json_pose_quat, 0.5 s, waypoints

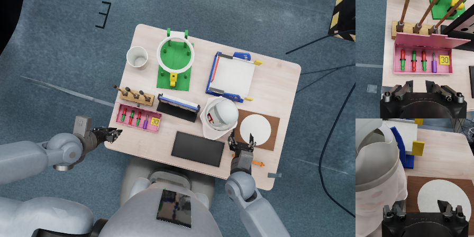R 333 -238 58, 65 -6 -76, 4 -99 11, 69. L 209 271 127, 26 -25 -93, 0 -97 26, 26. Camera 273 36 1138, 4 1 -100, 26 -97 0
{"right": {"position": [0.333, -0.238, 0.058], "rotation": [0.044, 0.936, 0.037, 0.347], "gripper": 0.069}, "left": {"position": [0.209, 0.271, 0.127], "rotation": [0.129, 0.983, 0.016, 0.130], "gripper": 0.026}}

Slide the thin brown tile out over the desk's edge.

{"right": {"position": [0.341, -0.238, 0.048], "rotation": [0.045, 0.937, 0.035, 0.346], "gripper": 0.070}}
